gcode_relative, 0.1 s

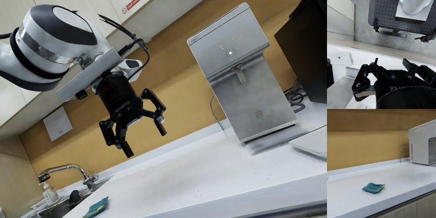R 344 -95 170, -7 -14 -99, -17 98 -12, 85. Camera 45 -282 210, 93 36 5, 35 -83 -44

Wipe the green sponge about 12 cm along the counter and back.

G91 G1 X19.5 Y16.8 Z-0.3 A0.2 B-0.3 C1.7 S84.6
